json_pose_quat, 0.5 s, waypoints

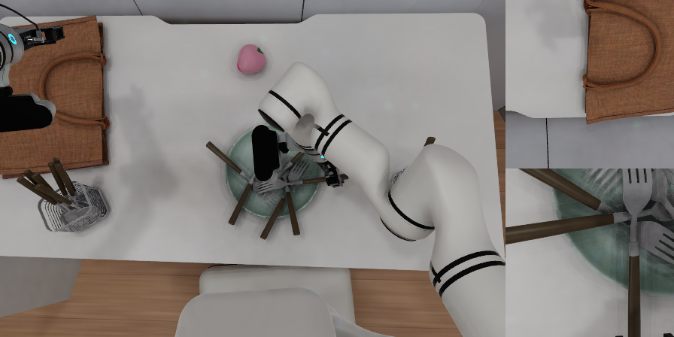R 303 -133 74, -13 -35 -93, 98 8 -16, 38. L 506 389 303, 58 20 -79, -11 98 17, 61. Camera 158 -9 889, 18 6 -98, -1 -100 -6
{"right": {"position": [0.303, -0.133, 0.074], "rotation": [0.070, 0.656, 0.731, -0.174], "gripper": 0.038}, "left": {"position": [0.506, 0.389, 0.303], "rotation": [0.311, -0.028, 0.945, 0.098], "gripper": 0.061}}

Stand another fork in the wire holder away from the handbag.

{"right": {"position": [0.294, -0.142, 0.039], "rotation": [0.068, 0.655, 0.731, -0.177], "gripper": 0.034}, "left": {"rotation": [0.310, -0.028, 0.945, 0.098], "gripper": 0.062}}
